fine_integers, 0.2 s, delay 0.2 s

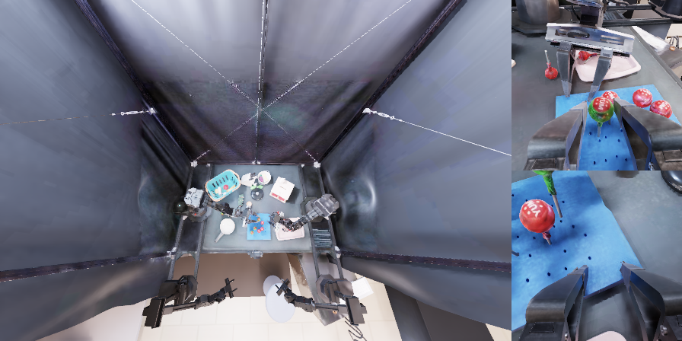R -81 -97 30, 34 73 -59, 91 -41 2, 32. L -92 -9 102, -18 -95 -26, -98 17 7, 26. Camera -252 44 1246, 44 -3 -90, 0 -100 3
-8055,-9693,2994,-20479,-13414,-10506,3151,-9236,-875,10234,12892,-14456,8991,2621

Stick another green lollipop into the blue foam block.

-8061,-9716,2997,-20489,-13412,-10500,3086,-9444,-626,8489,12967,-14612,8906,740
